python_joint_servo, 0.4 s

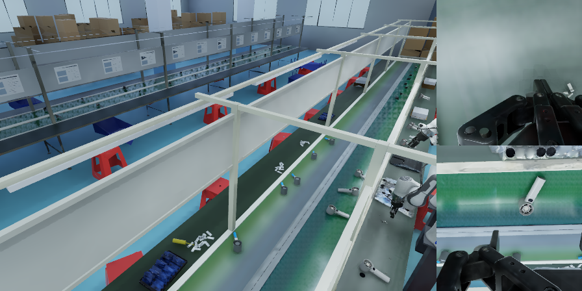R joints -4 -62 -7 -161 -2 125 -8, 345 -273 393, 45 1 -89, 2 100 2, 88. L joints -13 -8 14 -174 1 164 8, 284 216 47, -5 -1 -100, 17 98 -2, 3. Camera 415 2119 1449, 54 -68 -49, -78 -62 0
right.servo_j([-0.077, -1.086, -0.116, -2.804, -0.037, 2.190, -0.134])
right.gripper.move(0.088)
left.servo_j([-0.231, -0.135, 0.237, -3.038, 0.010, 2.855, 0.145])
left.gripper.move(0.003)

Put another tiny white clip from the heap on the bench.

left.servo_j([-0.201, -0.109, 0.267, -3.006, 0.013, 2.837, 0.193])
left.gripper.move(0.000)
